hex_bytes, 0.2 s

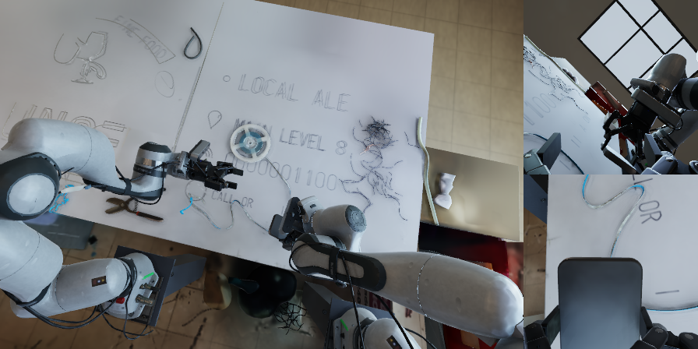R 84 984 45, -44 90 -4, 35 21 92, 81. L -73 888 211, 97 0 -23, -16 -71 -69, 89. Camera 1076, 0 97 25, 100 0 0

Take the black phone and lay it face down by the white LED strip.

71B7548A774F6587458B8800800800800800800000
